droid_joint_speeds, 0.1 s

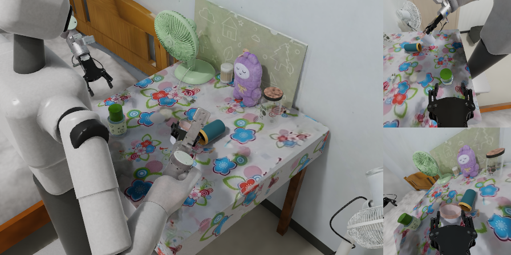R joints -23 45 -9 -122 59 17 8, 384 -130 137, 70 64 -30, 51 -75 -42, 63. L joints -80 93 95 -113 -46 0 -67, 274 216 175, -4 -76 -65, -100 6 -1, 69. Camera -226 -830 1000, 49 55 -68, 74 -67 0

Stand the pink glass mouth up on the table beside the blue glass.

[-0.32, -0.13, -0.25, 0.00, -0.87, -0.79, 0.21, 0.68, 0.00, 0.00, 0.00, 0.00, 0.00, 0.00, 0.00, 0.01]
